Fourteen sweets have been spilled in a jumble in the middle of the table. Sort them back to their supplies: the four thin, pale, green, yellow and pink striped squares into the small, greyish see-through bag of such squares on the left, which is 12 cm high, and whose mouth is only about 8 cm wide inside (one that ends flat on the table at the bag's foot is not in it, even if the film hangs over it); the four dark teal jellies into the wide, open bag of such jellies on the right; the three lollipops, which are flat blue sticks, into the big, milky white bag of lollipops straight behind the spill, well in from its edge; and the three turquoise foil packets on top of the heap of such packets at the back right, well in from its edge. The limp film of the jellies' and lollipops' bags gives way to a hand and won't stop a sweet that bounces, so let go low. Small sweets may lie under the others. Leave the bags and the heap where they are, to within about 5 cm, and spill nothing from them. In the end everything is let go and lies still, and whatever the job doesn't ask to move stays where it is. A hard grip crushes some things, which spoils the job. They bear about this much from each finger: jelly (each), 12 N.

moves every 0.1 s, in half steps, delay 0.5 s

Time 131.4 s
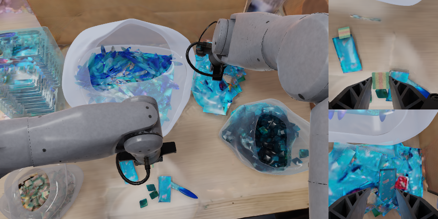C562 R540678383500589545517455588030e552567299 L490690304500600500599500516019e419600279

L457498524509506505500e481474495
L410492545513512511500e462450488
L365482558518516515500e443426476
L331472556517516517500e430410459
L308460539513516518500e424402441
L300452514507514515500e421402421
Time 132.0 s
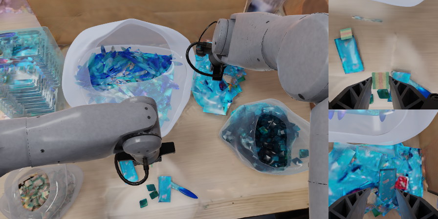C562 R540678383500589545517455588030e552567299 L488690305499600502599500514019e418598278

L309448484500508511500e425412405
L332452452494504504500e431430393
L367462426489502496500e438448387
L405472411485502490500e450468389
